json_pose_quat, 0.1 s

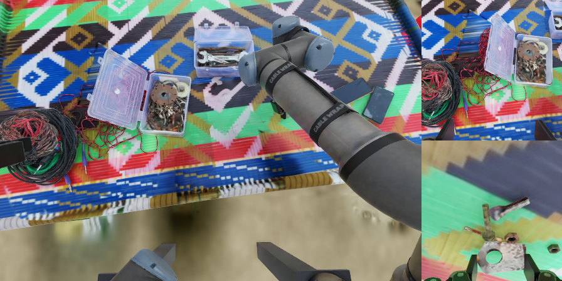R 605 -253 22, -45 -28 -85, 58 -82 -4, 53. L 372 373 423, 48 2 -88, 0 -100 -2, 88. Camera 277 49 743, 29 -1 -96, -1 -100 1
{"right": {"position": [0.605, -0.253, 0.022], "rotation": [0.068, 0.914, 0.296, -0.270], "gripper": 0.053}, "left": {"position": [0.372, 0.373, 0.423], "rotation": [0.013, -0.969, 0.001, -0.245], "gripper": 0.088}}

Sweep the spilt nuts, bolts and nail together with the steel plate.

{"right": {"position": [0.607, -0.252, 0.026], "rotation": [0.068, 0.913, 0.296, -0.271], "gripper": 0.035}}
